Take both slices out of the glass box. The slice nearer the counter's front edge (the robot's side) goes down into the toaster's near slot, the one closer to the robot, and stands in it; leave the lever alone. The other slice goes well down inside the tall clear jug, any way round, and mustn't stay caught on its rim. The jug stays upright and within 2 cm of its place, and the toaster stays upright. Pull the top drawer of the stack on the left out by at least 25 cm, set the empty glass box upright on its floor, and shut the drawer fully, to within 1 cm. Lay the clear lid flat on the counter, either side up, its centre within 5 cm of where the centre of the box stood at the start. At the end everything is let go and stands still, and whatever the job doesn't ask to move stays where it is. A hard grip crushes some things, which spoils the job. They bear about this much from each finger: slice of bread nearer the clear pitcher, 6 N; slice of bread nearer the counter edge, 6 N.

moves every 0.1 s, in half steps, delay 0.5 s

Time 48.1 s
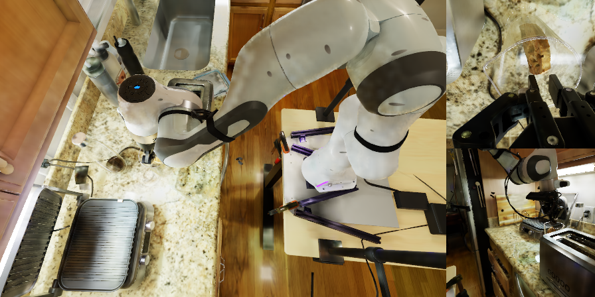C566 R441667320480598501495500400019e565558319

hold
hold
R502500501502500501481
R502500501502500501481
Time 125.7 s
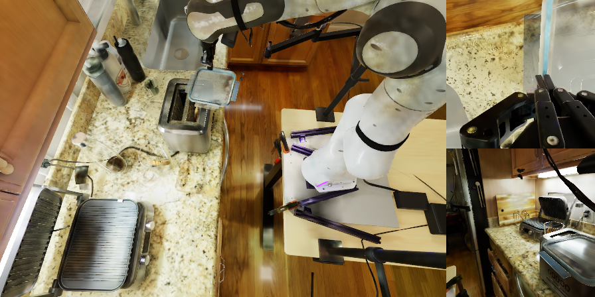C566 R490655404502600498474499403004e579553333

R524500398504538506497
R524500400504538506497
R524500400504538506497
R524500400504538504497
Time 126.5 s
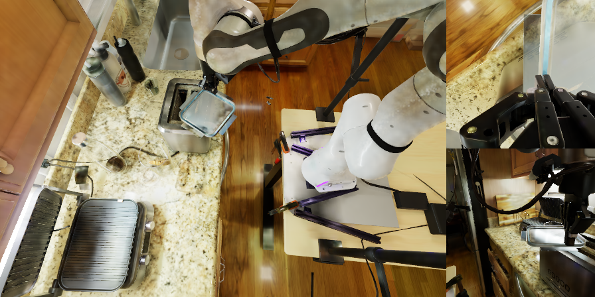C566 R494655375502600498439500421004e595549326

R522502403504538506497
R523502402504538506497
R523502402502538505497
R522502399501540507497
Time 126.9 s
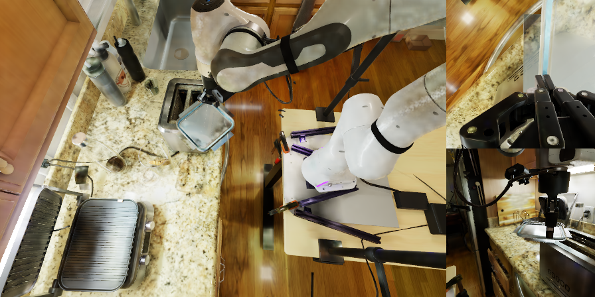C566 R496655360502600498424501435004e602549323

R520502398499540506497
R520502398499540506497
R520500398499540506497
R520500398499540506497
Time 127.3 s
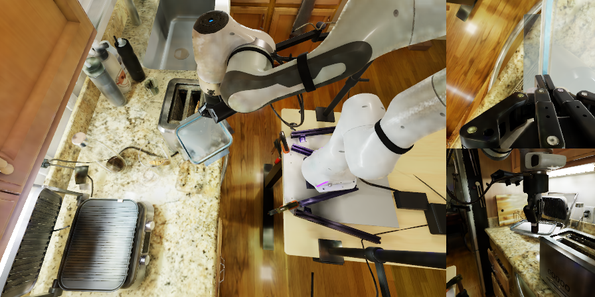C566 R498655346503600500413502451004e607549320

R522500399500540504497
R522502399498540504497
R523510402498542504497
R522518403498542504497
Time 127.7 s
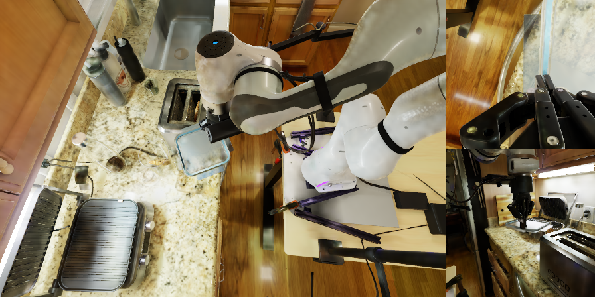C566 R500655332502600501405502469004e611549318

R518540420498540504497
R513560435498536504497
R505582460497530505497
R498596477498524504497
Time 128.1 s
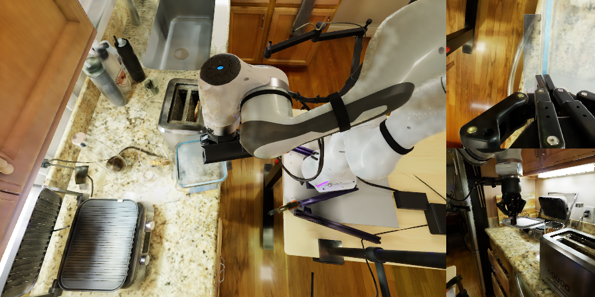C566 R502655318501600501401501488004e614550315

R494604490496520503497
R493606496496518503497
R491606500496518503497
R490604502499516502497
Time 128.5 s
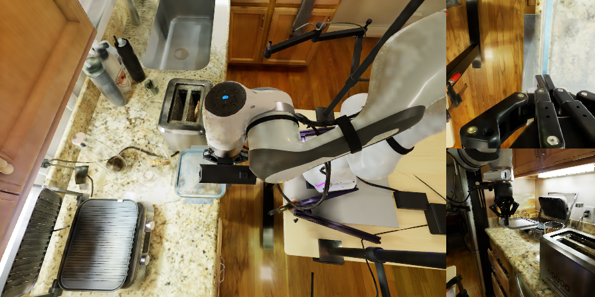C566 R504659306501600502400501507004e614550313

R490604502499516502497
R488604501499514502497
R489598504501512503497
R489592504501512503497
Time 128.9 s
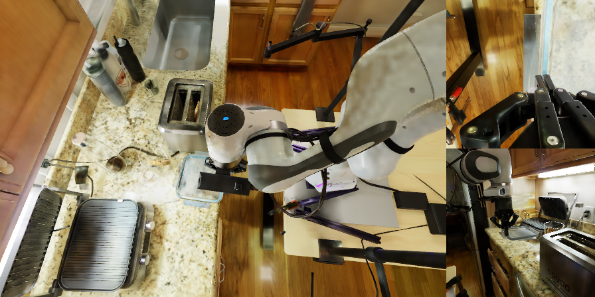C566 R504673304501600501401501517004e606549313

R491582504501508503497
R491572504501506503497
R491562504
R490552502
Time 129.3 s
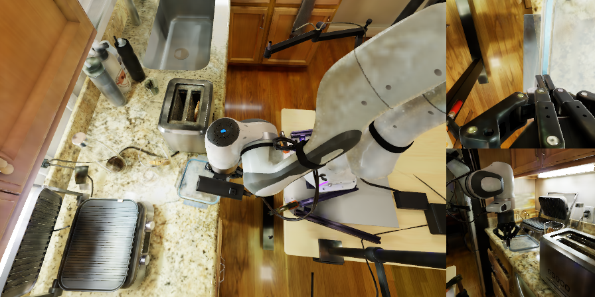C566 R503688304501600500403501524004e594549314

R490540502
R488534501
R487528503
R487526503
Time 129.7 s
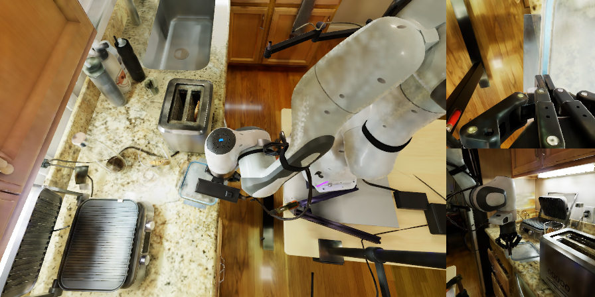C566 R502699305501600500404501528004e582551316

R489522504
R489520504
R491518504
R491518504
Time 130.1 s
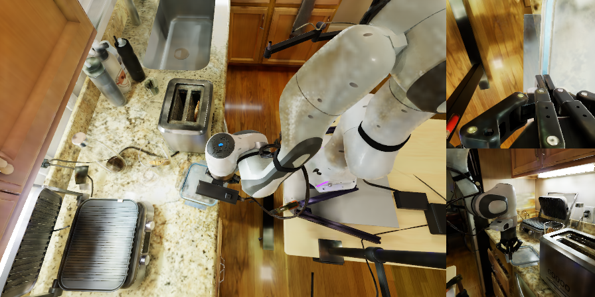C566 R502705305501600500404501529004e576553317

R493516505
R494514504
R496512504
R496510504
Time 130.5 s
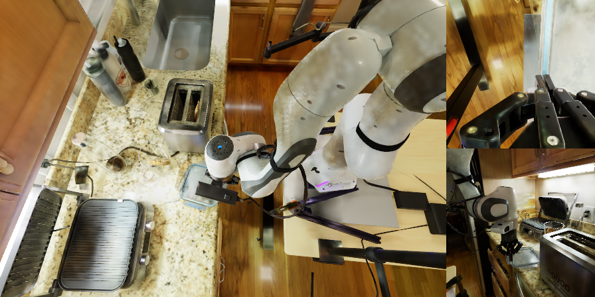C566 R501708305501600500404501529004e573554318

R496508503
R498508504
R498508504
R499508502
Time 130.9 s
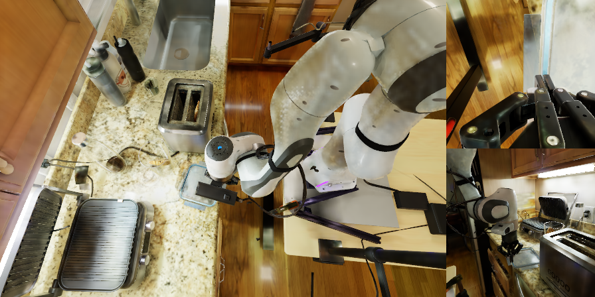C566 R500709305501600500404501529004e571555318

R500506500
hold
R502500496
hold
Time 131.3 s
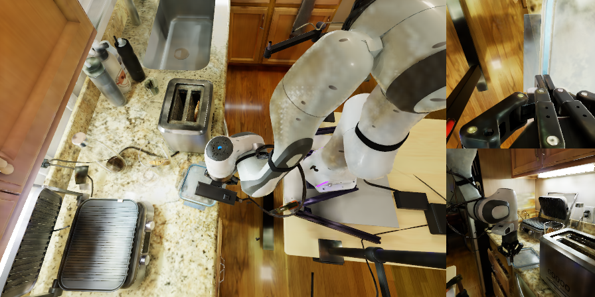C566 R500709305501600500404501529004e571555318

hold
hold
hold
hold
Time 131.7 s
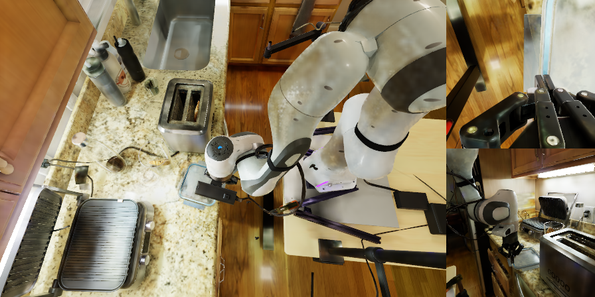C566 R500710306500600500404500529004e570555318

R502498501500500500514
R502498501500500500512
R502498501500500500511
hold
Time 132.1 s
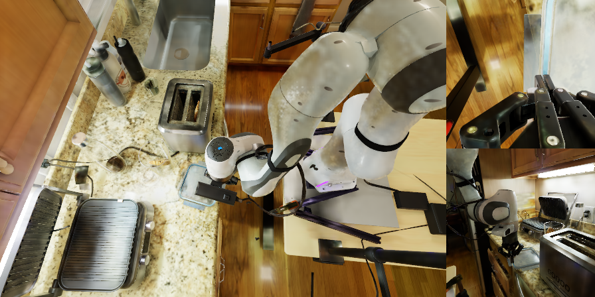C566 R500710305500600500404500529004e570555318

hold
hold
hold
hold
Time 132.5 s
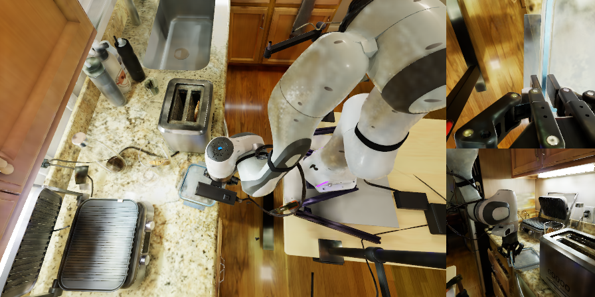C566 R500710305500600500404500529015e570555318

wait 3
R502476501
R502454501
R511416501
R523386498
R539364497
R555354498
R549392500
R540434500
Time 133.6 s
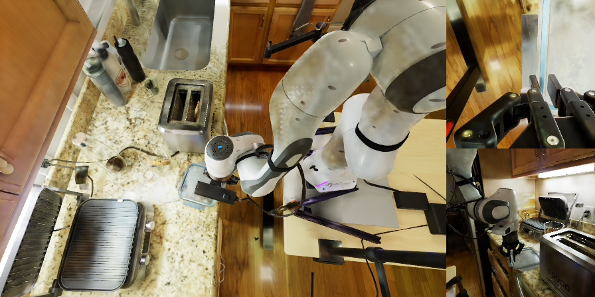C566 R499708305500600500405500530016e573554318

R527472500
R518494500
R511502496
R506502496
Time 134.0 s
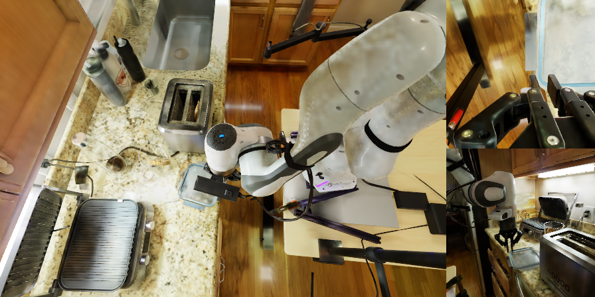C566 R502691305500600500405500530016e589550315

R504500497
hold
hold
hold
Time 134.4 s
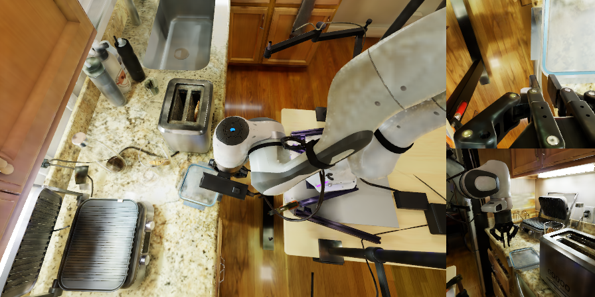C566 R506685306499600501405498530016e600549313

hold
hold
hold
hold
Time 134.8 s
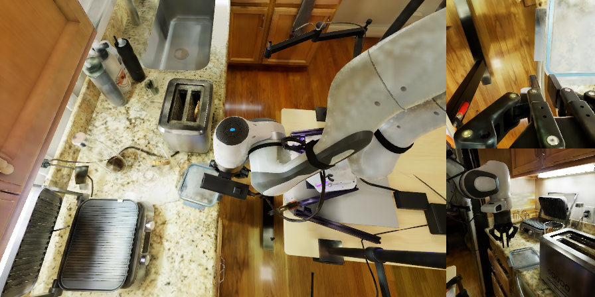C566 R507685305500600500404500529016e600549313

hold
hold
hold
hold
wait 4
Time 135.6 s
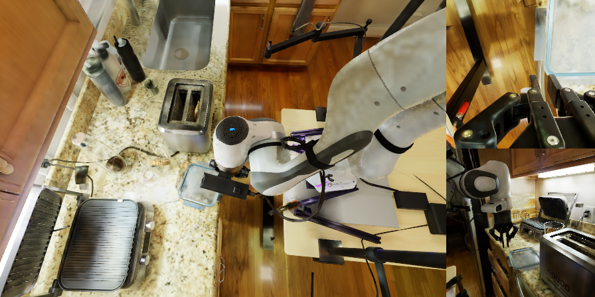C566 R506685305500600500404500529016e600549313

hold
hold
hold
hold
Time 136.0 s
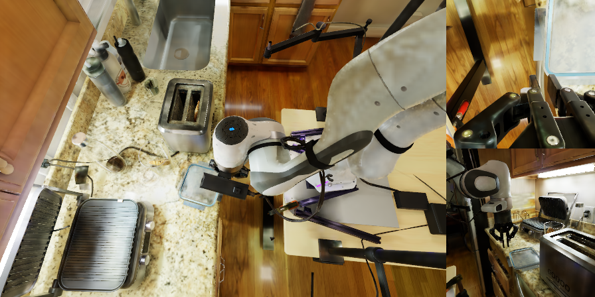C566 R506685305500600500404500529016e600549313

hold
hold
hold
hold
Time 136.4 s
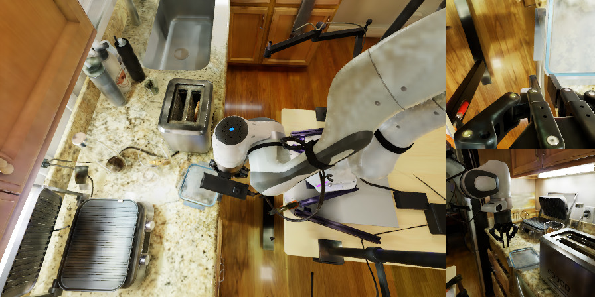C566 R506685305500600500404500529016e600549313

hold
hold
hold
hold
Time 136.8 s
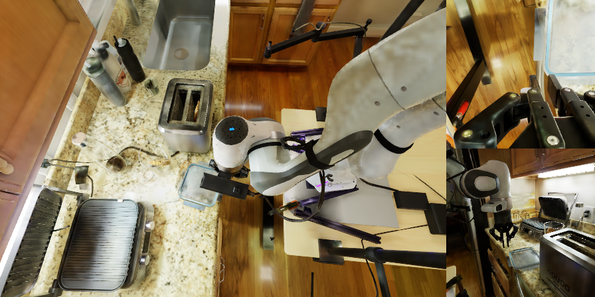C566 R506685305500600500404500529016e600549313

done
